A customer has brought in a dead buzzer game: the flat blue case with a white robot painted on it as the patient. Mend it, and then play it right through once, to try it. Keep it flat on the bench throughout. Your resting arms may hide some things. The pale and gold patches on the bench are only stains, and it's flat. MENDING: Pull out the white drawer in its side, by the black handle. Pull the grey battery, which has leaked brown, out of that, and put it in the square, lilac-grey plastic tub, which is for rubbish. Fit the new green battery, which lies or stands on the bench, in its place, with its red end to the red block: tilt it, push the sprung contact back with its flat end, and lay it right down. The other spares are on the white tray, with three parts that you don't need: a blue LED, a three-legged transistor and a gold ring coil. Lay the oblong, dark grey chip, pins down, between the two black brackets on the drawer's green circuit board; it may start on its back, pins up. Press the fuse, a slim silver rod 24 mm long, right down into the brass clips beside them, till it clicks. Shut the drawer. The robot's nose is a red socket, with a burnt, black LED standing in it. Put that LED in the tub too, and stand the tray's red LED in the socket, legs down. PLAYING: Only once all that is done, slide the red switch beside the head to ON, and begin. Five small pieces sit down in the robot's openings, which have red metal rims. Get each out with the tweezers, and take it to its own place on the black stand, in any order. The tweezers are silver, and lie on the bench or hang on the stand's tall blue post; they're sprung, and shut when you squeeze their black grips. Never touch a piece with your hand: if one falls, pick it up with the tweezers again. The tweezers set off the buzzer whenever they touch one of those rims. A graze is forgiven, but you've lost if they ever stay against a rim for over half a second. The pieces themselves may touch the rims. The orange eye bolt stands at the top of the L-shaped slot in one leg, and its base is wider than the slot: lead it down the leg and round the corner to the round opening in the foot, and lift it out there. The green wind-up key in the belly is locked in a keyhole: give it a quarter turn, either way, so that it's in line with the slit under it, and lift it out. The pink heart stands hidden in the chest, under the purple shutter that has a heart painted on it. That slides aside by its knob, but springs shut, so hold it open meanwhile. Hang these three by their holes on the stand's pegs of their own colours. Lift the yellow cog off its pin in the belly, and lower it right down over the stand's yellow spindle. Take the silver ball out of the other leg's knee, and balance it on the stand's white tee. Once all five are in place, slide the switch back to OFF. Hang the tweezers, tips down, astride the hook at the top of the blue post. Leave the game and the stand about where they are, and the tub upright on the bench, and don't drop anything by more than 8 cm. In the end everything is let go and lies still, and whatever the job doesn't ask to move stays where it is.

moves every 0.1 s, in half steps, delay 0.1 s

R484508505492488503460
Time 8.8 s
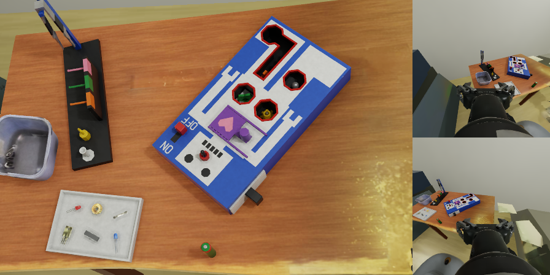C566 R536667286483559579598500520103e525626143 L370665300532555577592500462102e356619152

R469516508484476507460
R461516515482468507460
R459518515482468505460e630472550
R453522518484468505469e631464560
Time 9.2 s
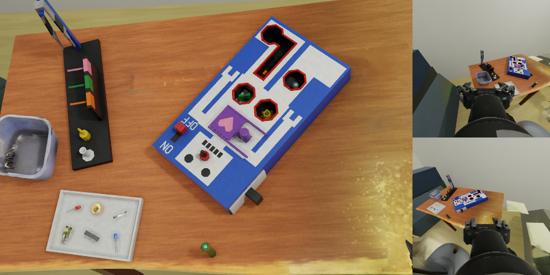C566 R529670288466566567592509538051e541625150 L370665300532555577592500462102e356619152

R447530516484468503481
R441532518488474499494
R438530523494478496500e575480565
R437530519498480496500
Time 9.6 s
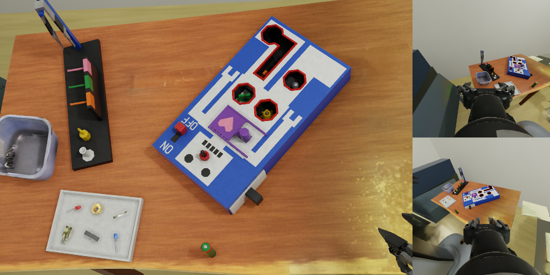C566 R517676292454571554583513554033e560621163 L370665300532555577592500462102e356619152

R439530519500482494500
R437530521500484494500e549490565
R437528521502486494500e551484570
R439530519499484490500
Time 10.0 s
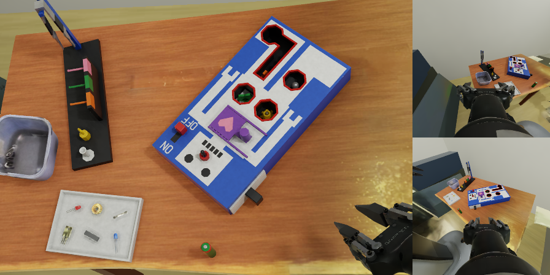C566 R506682296452573549577509563033e570619176 L370665300532555577592500462102e356619152

R433530517499484490500
R437526521499486488500
R439528519493488482500e570436657
R447530518490486477500
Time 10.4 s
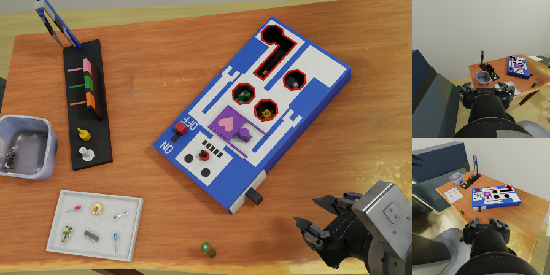C566 R492687300453577544572505569033e579615196 L370665300532555577592500462102e356619152

R459530515490488477500e540422684
R471536516492490479500e520442655
R483538519495494480500e505460624
R489534519497496486500e497476590
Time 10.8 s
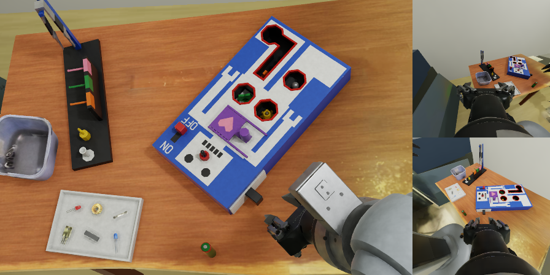C566 R485693302459583537569501572033e584607220 L370665300532555577592500462102e356619152

R487522515499496492500
R491514511
R488512507
R492512505498498498500e496492530
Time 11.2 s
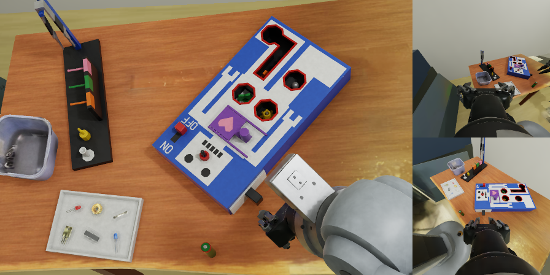C566 R482696305461585537568499573033e583606231 L370665300532555577592500462102e356619152

R492510503e497486534
R495506508
R492508507500500498500
R494508504
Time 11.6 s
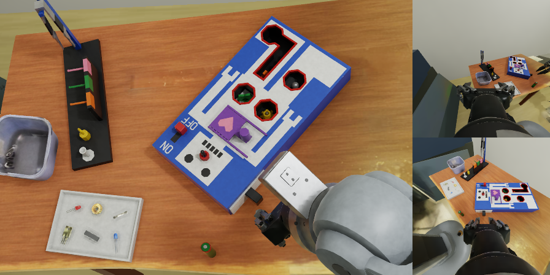C566 R481698306462586535567499574033e582604235 L370665300532555577592500462102e356619152

R496504502e498488522
Re499484518
hold
hold
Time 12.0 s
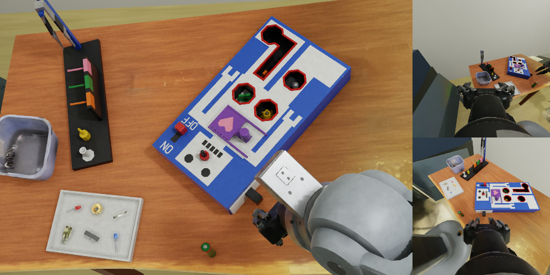C566 R481698306462586535567499574033e582604237 L370665300532555577592500462102e356619152

hold
hold
hold
R494514506
R489524513
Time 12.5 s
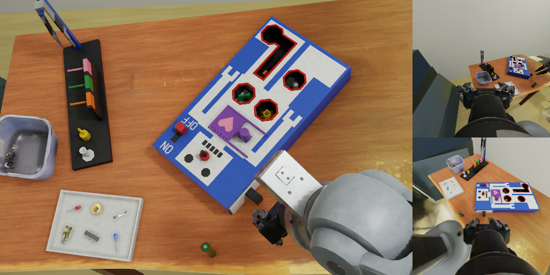C566 R480699306462586535567499574033e581604238 L370665300532555577592500462102e356619152

R489526513
R492522507e490492533
R494518504e493484535
R496514506
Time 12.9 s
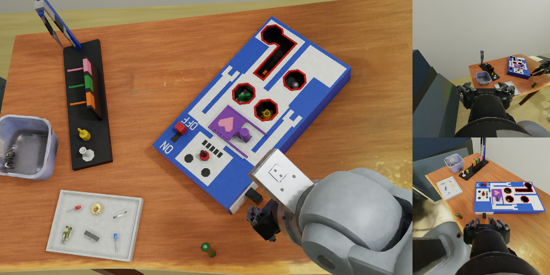C566 R478703308462586535567500574033e580605242 L370665300532555577592500462102e356619152

R496510506
R496510506
R496510504e492484529
R494512502e492480533
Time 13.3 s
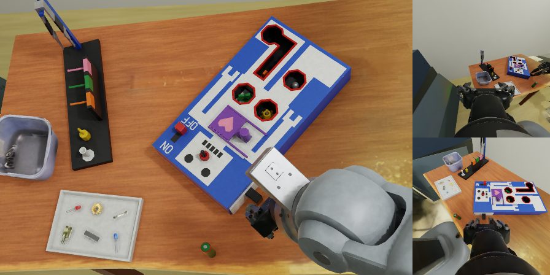C566 R477705309462586535568500574033e579604246 L370665300532555577592500462102e356619152

R498510506
R500506504
hold
hold
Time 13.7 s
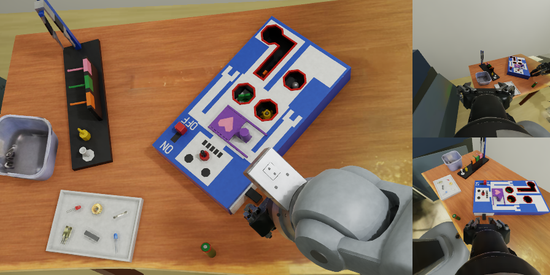C566 R477707310462586535567499574033e578602249 L370665300532555577592500462102e356619152

hold
R500498500498500500467
R500498500498500500467
R500500502500500500478
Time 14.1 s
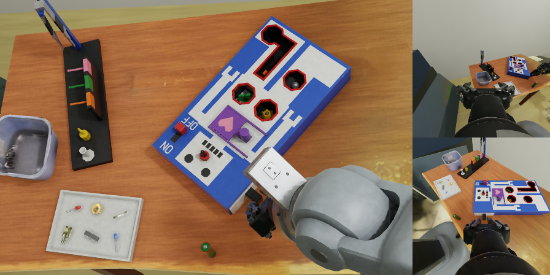C566 R477707310462586535567500574014e578602249 L370665300532555577592500462102e356619152

R500500500500500500487
R500500500500500500487
R500500500500500500487
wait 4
R511500489
R524500478
R541500461
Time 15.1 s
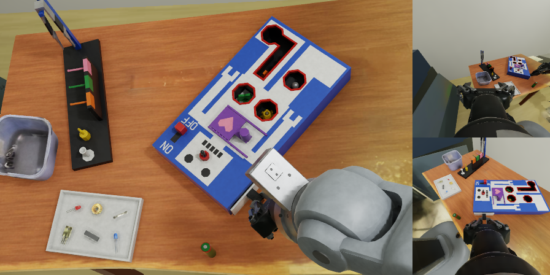C566 R479707308462586535567500574014e579601247 L370665300532555577592500462102e356619152

R547500456e525466460
R538500465e520468472
R530500472
R528500474
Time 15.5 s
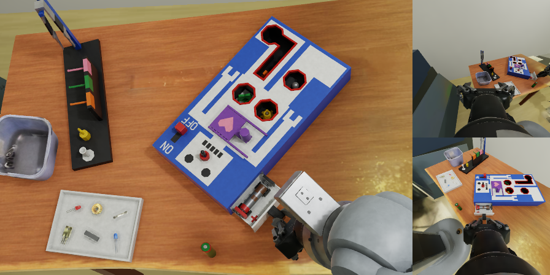C566 R486707301462586535567500574014e583596241 L370665300532555577592500462102e356619152

R524500476
R521500480
R515500485
R513500487
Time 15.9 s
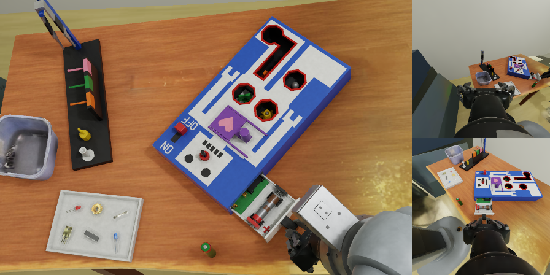C566 R490707298462586535567499574014e585594236 L370665300532555577592500462102e356619152

R511500489
R511500489e504484498
R511500489e504484498
R511500489
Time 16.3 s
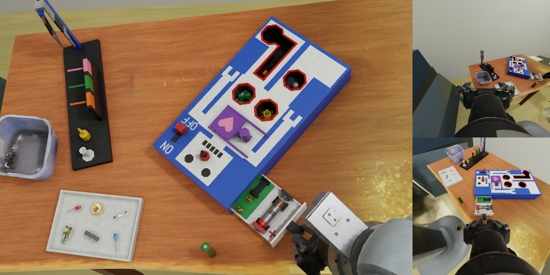C566 R492707296462586535567499574014e586592235 L370665300532555577592500462102e356619152

R509500489
R506500494
R504500496
hold
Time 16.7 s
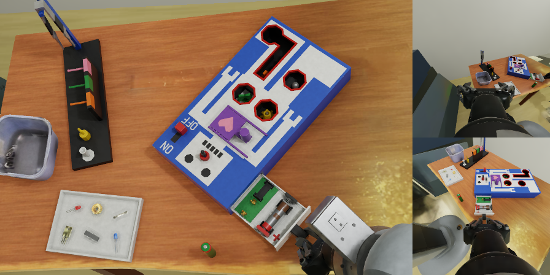C566 R493707295462586535567499574014e586591234 L370665300532555577592500462102e355619153

hold
R502500498500500500514 L530508498498514506460
R502500498500500500513 L560516498495526510460
R500500498500500500511 L552512498495522508460
R502490496 L552512498497522508460e438476531
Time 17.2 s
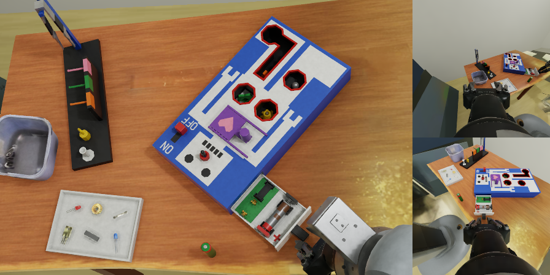C566 R493707295462586535567499574025e586591233 L378667299538558572587503451062e348617156

R508482493 L564516497497528510465e421472544
R508486493 L552514494497522508477
R513476489 L550514496497520510490
R519464481502500502500 L562516497497524512500
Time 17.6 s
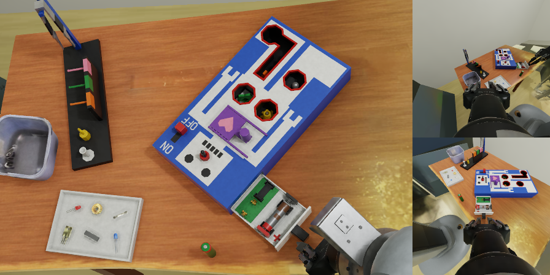C566 R494703293462586535567500574025e587588229 L388670299545563563578508438027e337614164

R519468485 L558510500501522508500e442484556
R522464476502500504500 L528504500485486483500e489510519
R530450472504500506500 L506504498467456458500
R534452471504502506500 L502498502471454458500
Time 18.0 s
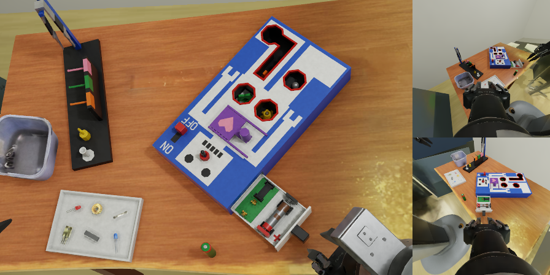C566 R500695289460584537567500574025e589583216 L396672298548565559582491443026e331613170

R532452472506502506500 L496500504471452460500e469464512
R534448469506500506500 L496504498465448457500e471466510
R532452470504502506500 L494506496467452460500
R519472489 L494504498462444453500
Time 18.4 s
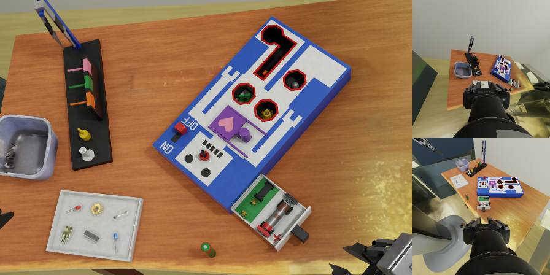C566 R506685282456581540567500574025e589577200 L395672299546564561587455481026e331614170

R506492500 L496500502455432439500e539538483
L526510502472468468500e493514519
L554518500492508503500
L562516497501520510500
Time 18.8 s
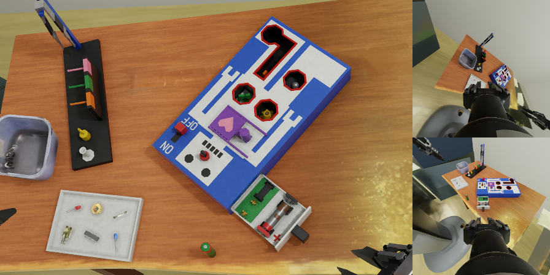C566 R507684282456581540568500574025e588575195 L400674299546566559577437510026e331617173

L564512497505520510500e438478577
L568518497505522514500e425470600
L564518493503524514500
L566516495503522512500
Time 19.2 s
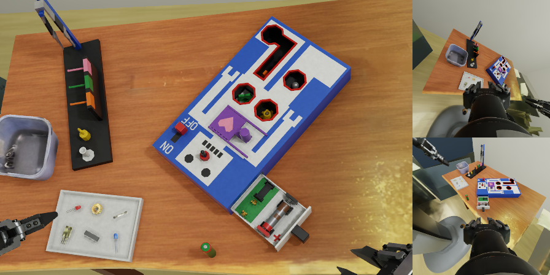C566 R507684282456580540568500574025e588576195 L413677298549569554582444497026e321615190

L568516499505522514500e472508604
L566516497505522512500e478508602
L562518495507522514500
L568520497507522514500
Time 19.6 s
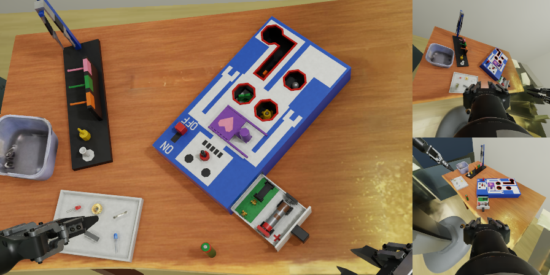C566 R507684282456580540568500574025e588576195 L425681298550572549586453482026e318620208

L568516497505520512500e527554570
L564518499505518514500e530550578
L566520499505520516500
L568518497505520514500
